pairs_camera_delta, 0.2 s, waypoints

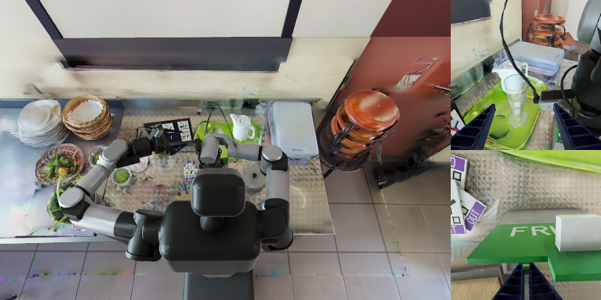R -66 122 1319, -3 41 91, 98 -17 11, 7. L -196 -57 1175, 89 -26 37, 42 79 -45, 72. Camera 1309, 2 -47 -88

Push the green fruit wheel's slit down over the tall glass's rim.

R: position x=-1 y=-15 z=-25 rotation rx=+0.4 ry=-0.3 rz=+0.1 grip=-6 | L: position x=+1 y=+4 z=+0 rotation rx=-0.3 ry=+2.3 rz=-1.7 grip=+1
